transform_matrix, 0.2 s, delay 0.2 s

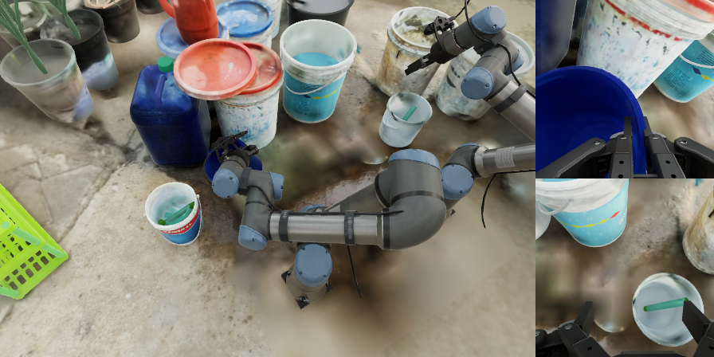R 369 -355 436, 48 2 -88, 2 -100 -1, 87. L 452 305 300, 66 -50 -56, -29 -86 41, 11. Camera -205 583 1249, 46 -26 -85, -50 -87 0
right matrix: 0.878 0.019 0.478 0.369 0.010 -1.000 0.022 -0.355 0.478 -0.014 -0.878 0.436; gripper: 0.087
left matrix: 0.690 -0.294 0.661 0.452 0.108 -0.862 -0.495 0.305 0.715 0.413 -0.563 0.300; gripper: 0.011

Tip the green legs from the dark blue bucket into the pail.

left matrix: 0.379 -0.826 0.418 0.399 -0.493 -0.562 -0.664 0.135 0.783 0.046 -0.620 0.210; gripper: 0.000
